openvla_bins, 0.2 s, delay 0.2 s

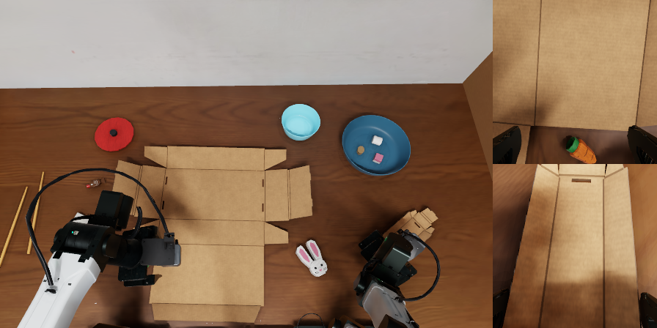R 385 230 862, 55 -11 83, 62 72 -31, 85. L -204 219 743, 33 38 86, 5 91 -42, 71. Camera 896, 1 -41 -91

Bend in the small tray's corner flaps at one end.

128 128 128 128 128 128 210 128 128 128 128 128 128 200
